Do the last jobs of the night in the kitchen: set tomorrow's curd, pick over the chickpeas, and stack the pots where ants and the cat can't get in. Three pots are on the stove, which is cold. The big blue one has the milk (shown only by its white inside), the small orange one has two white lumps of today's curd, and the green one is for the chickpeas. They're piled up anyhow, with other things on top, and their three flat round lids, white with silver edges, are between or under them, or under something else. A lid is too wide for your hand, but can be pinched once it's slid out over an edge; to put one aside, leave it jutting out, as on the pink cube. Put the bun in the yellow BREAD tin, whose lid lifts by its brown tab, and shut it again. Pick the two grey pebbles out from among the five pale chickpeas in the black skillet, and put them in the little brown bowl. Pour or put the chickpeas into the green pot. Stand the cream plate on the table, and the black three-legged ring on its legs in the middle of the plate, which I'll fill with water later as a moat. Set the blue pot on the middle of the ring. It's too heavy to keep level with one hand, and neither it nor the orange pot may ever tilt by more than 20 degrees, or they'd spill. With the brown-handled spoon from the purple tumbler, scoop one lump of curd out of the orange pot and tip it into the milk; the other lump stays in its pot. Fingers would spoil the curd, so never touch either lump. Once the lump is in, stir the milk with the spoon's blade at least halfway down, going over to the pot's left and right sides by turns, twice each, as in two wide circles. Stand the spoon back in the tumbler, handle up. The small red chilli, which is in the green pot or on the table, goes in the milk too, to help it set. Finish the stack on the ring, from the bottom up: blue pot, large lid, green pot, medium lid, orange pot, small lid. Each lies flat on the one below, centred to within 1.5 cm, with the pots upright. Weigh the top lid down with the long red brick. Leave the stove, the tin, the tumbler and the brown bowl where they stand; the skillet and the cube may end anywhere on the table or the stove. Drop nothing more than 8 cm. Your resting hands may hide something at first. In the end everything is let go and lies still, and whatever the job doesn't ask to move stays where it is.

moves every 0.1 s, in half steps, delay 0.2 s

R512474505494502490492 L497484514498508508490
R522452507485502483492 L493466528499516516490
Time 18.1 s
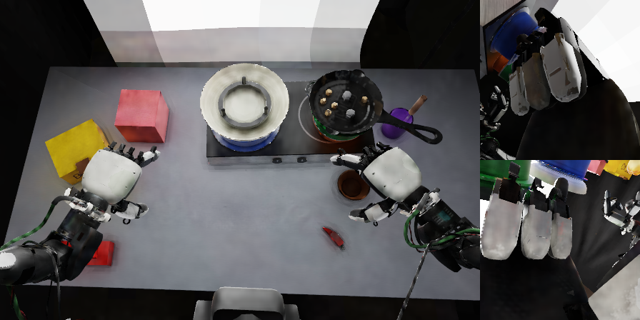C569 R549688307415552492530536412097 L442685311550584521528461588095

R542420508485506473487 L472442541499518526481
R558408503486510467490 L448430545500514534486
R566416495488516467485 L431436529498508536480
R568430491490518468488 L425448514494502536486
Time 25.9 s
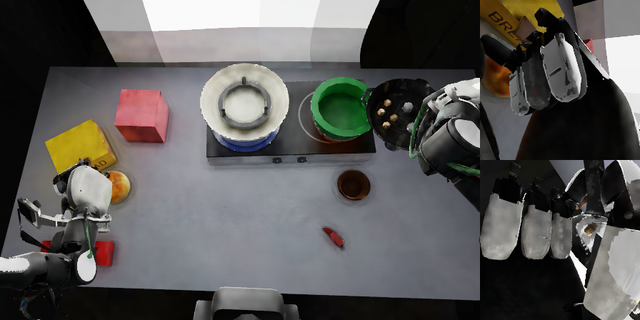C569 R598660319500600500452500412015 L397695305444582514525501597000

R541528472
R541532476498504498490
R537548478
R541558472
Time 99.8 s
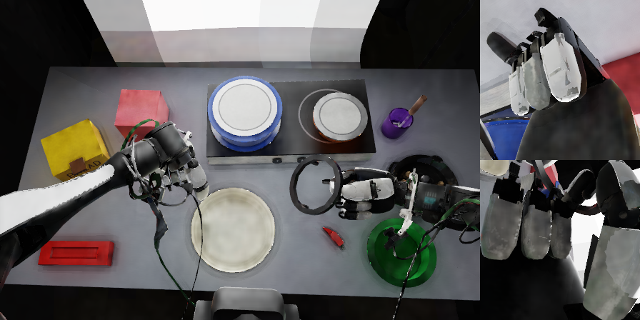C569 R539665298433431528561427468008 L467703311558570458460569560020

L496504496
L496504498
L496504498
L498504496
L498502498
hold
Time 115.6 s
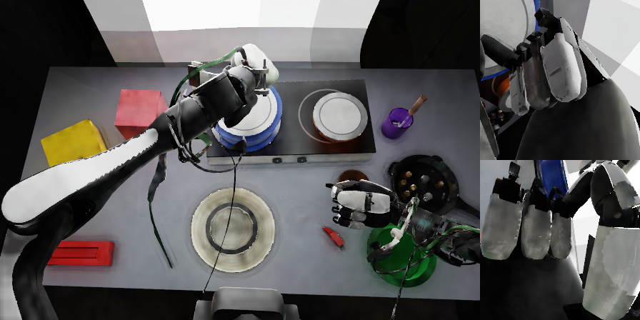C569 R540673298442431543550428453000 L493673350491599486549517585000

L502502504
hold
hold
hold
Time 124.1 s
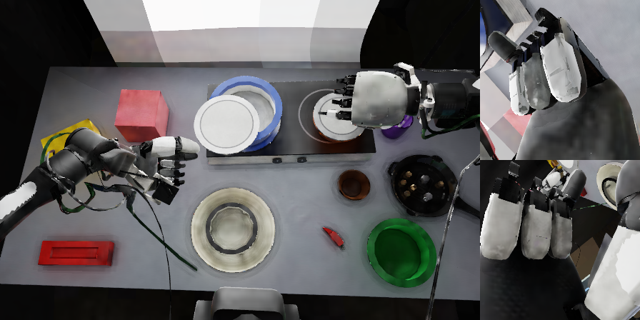C569 R545664337465592481594534492036 L467683326582519554481598495023

L497502514494480490500
L498500510498488494500
L502496506
L502496506
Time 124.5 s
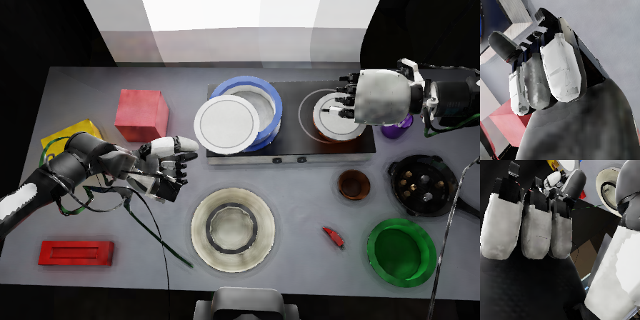C569 R546663338465592484594534493036 L467685327577517562487598489023

L502494506
L502496506
L502496506
L502496504
L500496504
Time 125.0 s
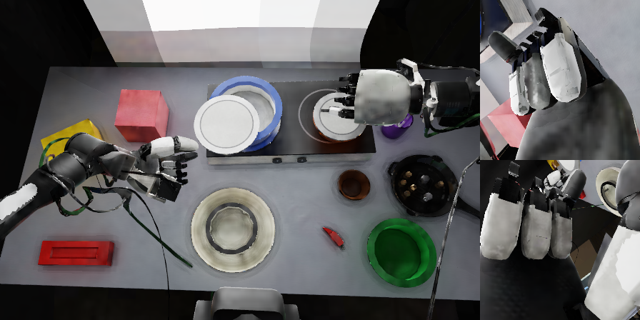C569 R546663338465592484594534494036 L467684327577517562487599489023

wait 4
L515500511
L527500523
L539500528
L539500524
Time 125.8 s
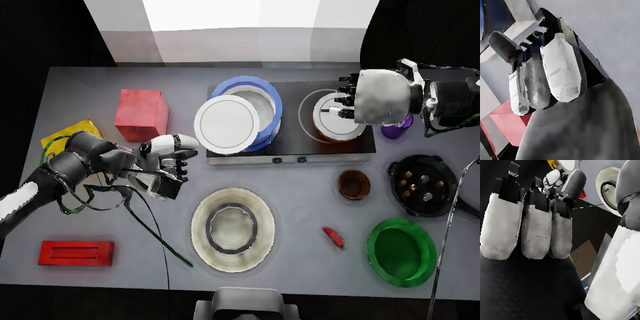C569 R546663338465592484594534494036 L467684329576517562487599490023

L529502515
L514502507500500500475
L504502502500500500475
L502502500500500500486
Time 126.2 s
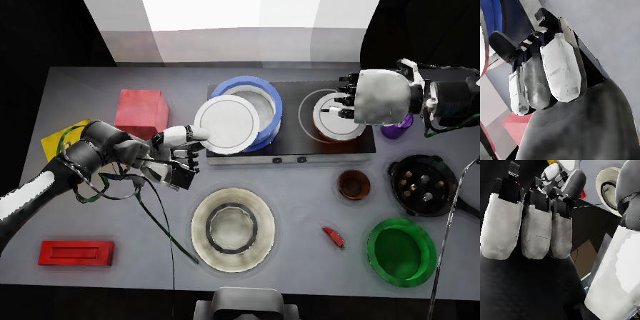C569 R546663338465592484594534494036 L473684333577516562487599490015

hold
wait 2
L500476498
L500452498
L500458500
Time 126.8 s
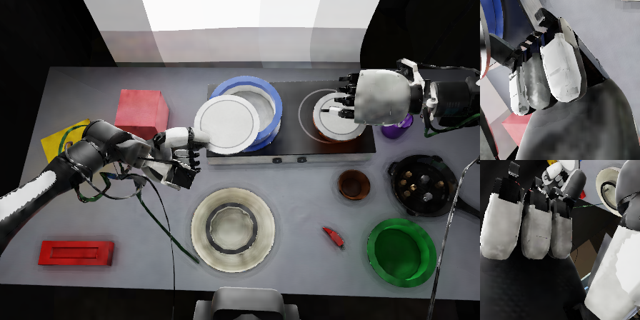C569 R546663338465592484594534494036 L473683333576517562487599490003

L500482500
hold
hold
hold
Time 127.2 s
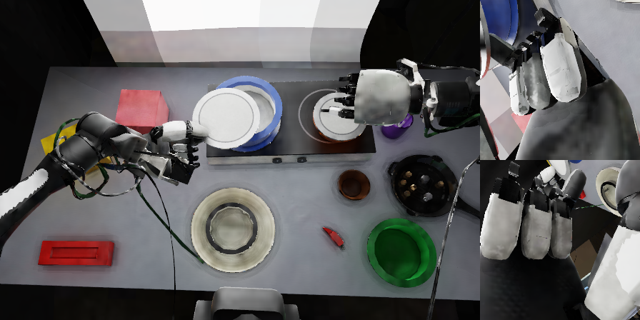C569 R546663338465592484594534494036 L473678334576516563488599490003

hold
L472498503500490500500
L446496509500478500500
L424496512500472502500
L418496512500470502500
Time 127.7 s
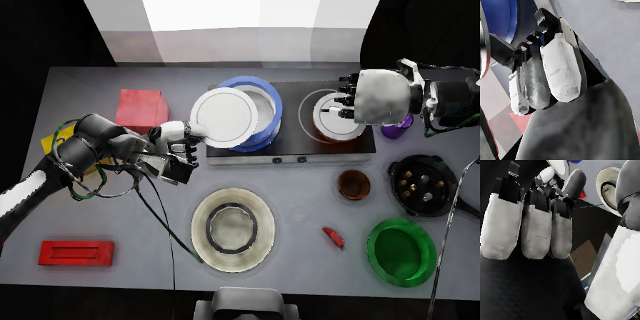C569 R546663338465592484594534494036 L470677335572516568489599489003

L430496509500474500500
L430500509502474500500
L428506511502472500500
L432508509500474500500
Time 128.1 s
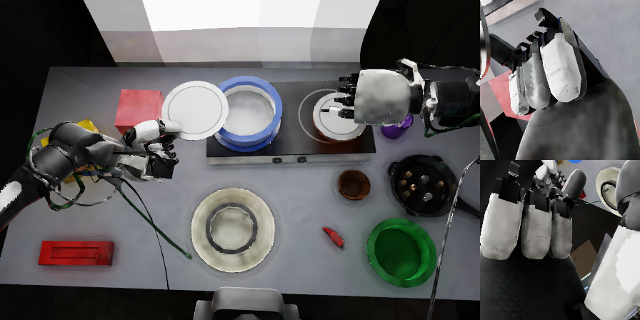C569 R546663338465592484594534494036 L456677337557516580490599487003

L432514509500474500500
L430520509500474500500
L432522509500474502500
L432526511500474502500
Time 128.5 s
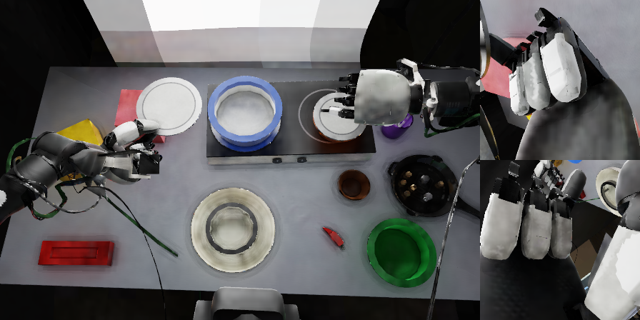C569 R546663338465592484594534494036 L443680339542516589493599485003

L431528513502474500500
L440524511500478500500
L456524508500484502500
L466528508502486502500
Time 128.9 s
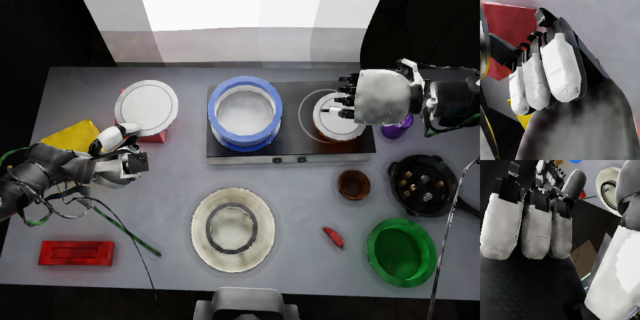C569 R546663338465592484594534494036 L431686340526517595495599484003

L482534505502492500500
L496540500
L502526502500500500528
L502512502500500500528
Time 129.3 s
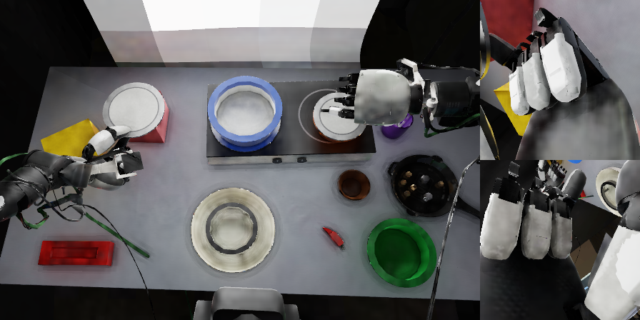C569 R546663338465592484594534494036 L426691341519516597496599485003

L500504502500500500520
L498502500500500500513
L500502500498500500509
L500502500498500500506
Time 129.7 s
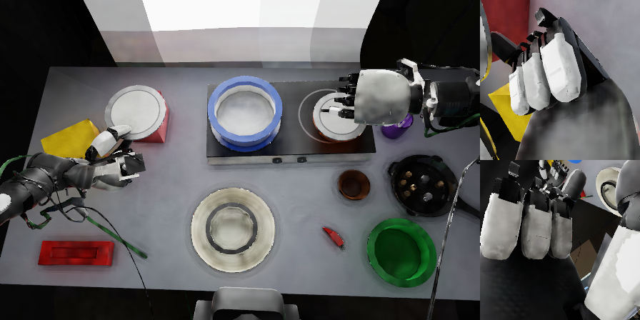C569 R546663338465592484594534494036 L426692341520516597496599485020

L500500500500500500505
hold
hold
L497500482
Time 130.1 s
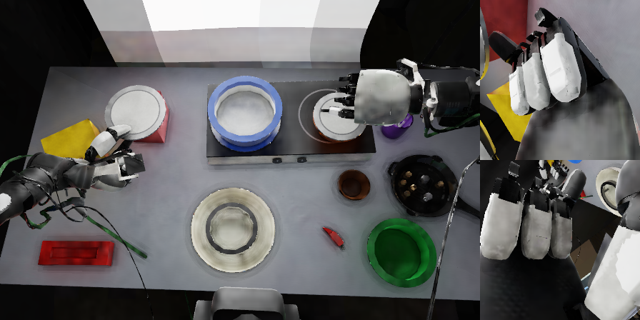C569 R546663338465592484594534494036 L426693341519516597496599484022

L494502468
L492502462
L493500476
L495498482
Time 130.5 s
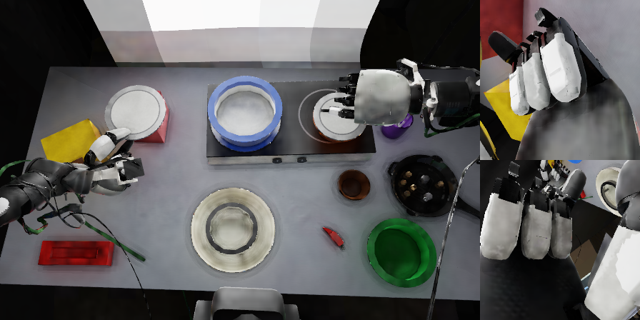C569 R546663338465592484594534494036 L426693338520516597496599485022

L495498482
L495500480
L495500482
L495500484
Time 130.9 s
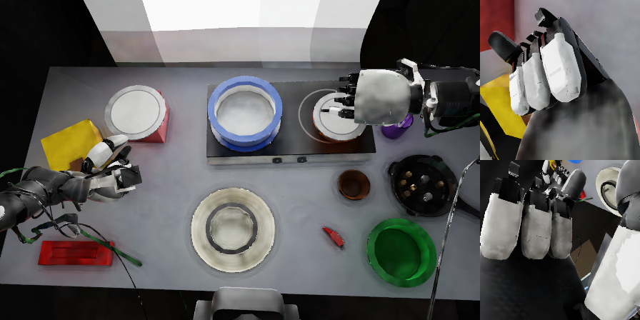C569 R546663338465592484594534494036 L425693334519516597496599484022

L497500482
L497500484
L498500490
L498498496
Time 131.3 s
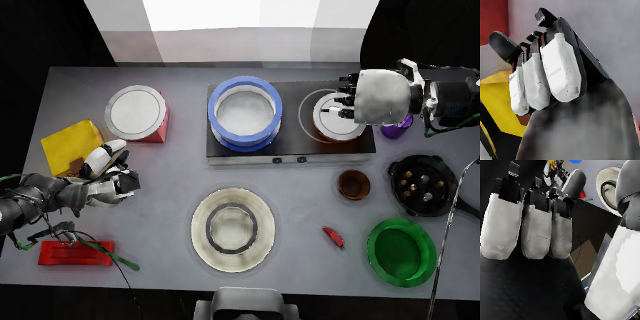C569 R546663338465592484594534494036 L424693331519516597496599485022

L500498498
hold
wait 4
R475510511508500496500 L508490496494496494505
R449522522514500493500 L518478491487492487505
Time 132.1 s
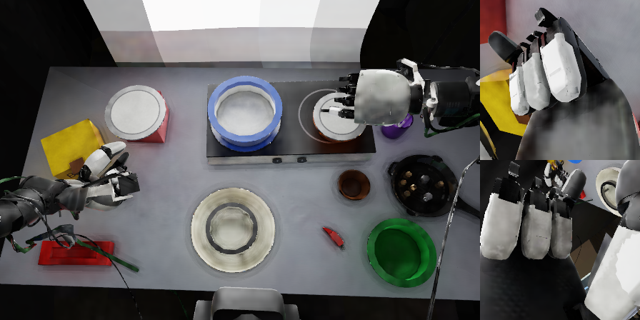C569 R546663338465592484594534494036 L424693331519516597496599485023

R451520514510498496500 L516480493491492488505
R443522513510498496500 L514476493491490488507
R439526521516500493500 L519474489487490485507
R435532525518500493500 L523468489485490483506
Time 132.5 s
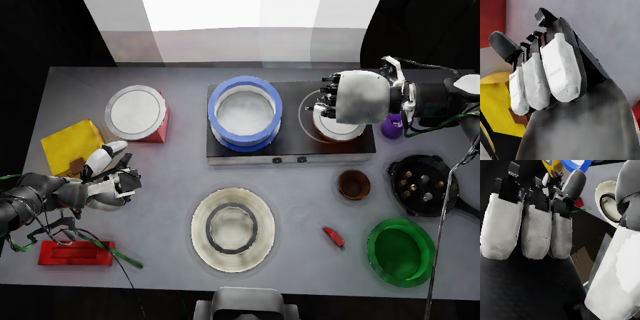C569 R537666342468595493595532497036 L427690329515522596504597477024

R449524513508498496500 L514478493489492488505
R447524513508498496500 L516478491489492488506
R439526521516500493500 L519474489485488485506
R433532525518500493500 L525468489485488481506
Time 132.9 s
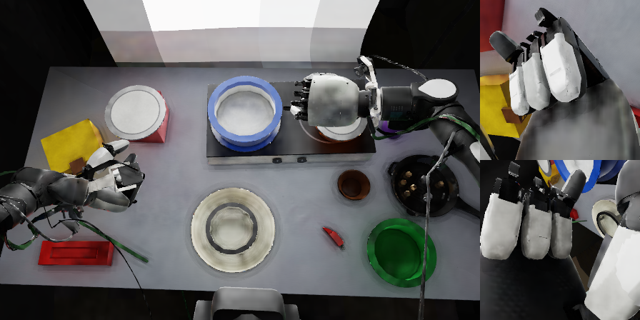C569 R527671346472596502596528500036 L430685327512529595515594470027

R446524511508498496500 L518478493491494488505
R444524511508498496500 L520474491487490485507
R441526521516500493500 L529464485481486479506
R455522516510502496500 L525468489485490483505
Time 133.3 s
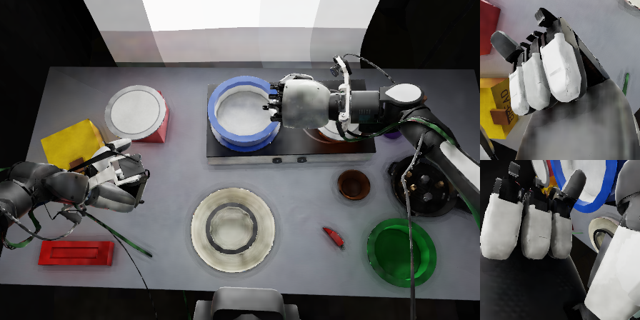C569 R517675350476596512597524503036 L434680325508537593527589463029

R472514501 L527470489485490481507
R490504498 L531466488479484477506
R504502504 L540460490477482473506
R506500504 L544462496479484471505
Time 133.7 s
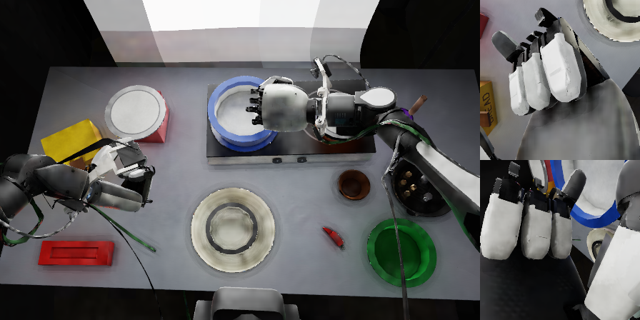C569 R510678352478596516598521504036 L439675323504546589541580456032

R504500502 L542472502477486471500
L542476506477484471500
L541482514477482473500
L543486518477484473500
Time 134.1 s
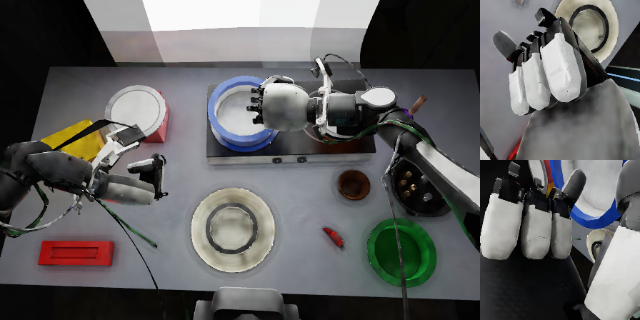C569 R511678352478596517598521504036 L446669322504560580561562451033

L541492524477484471505
L541496528477482471505
L540504534475480473505
L540510538475482475500
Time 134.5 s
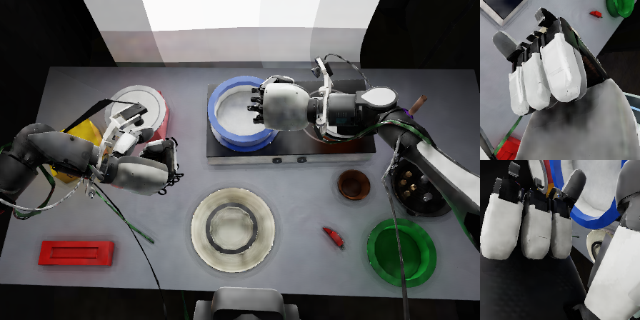C569 R511678353479596517598521503036 L455666326508573568580536452034

L540516544477482473500
L540522546477482473500
L540528550475482475505
L543530554475482473505
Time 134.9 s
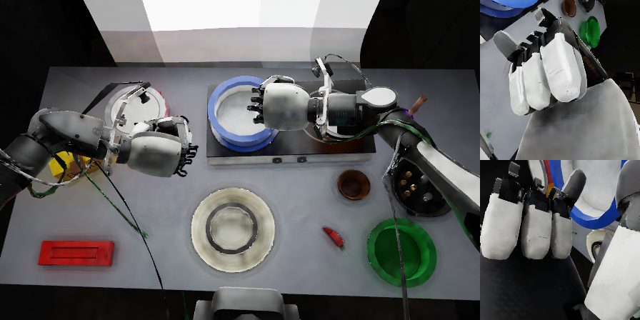C569 R511678353479596517598521503036 L461668332513581557590515458035

L545530554475482473500
L542530550475484475500
L532522533485490485500
L527518527487492487500
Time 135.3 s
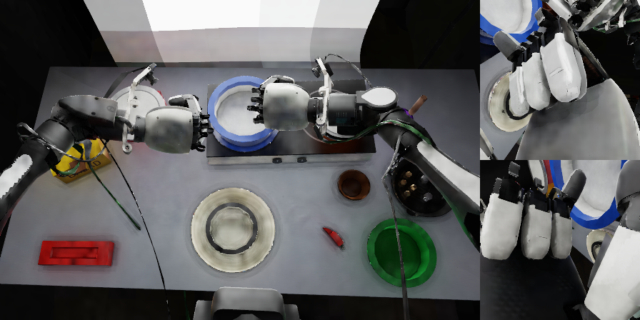C569 R511678353479596517598521503036 L469673343523587544595489472036

L523516525487492487500
L521516529487490487500
L519514521489492488500
L515510513494496494500
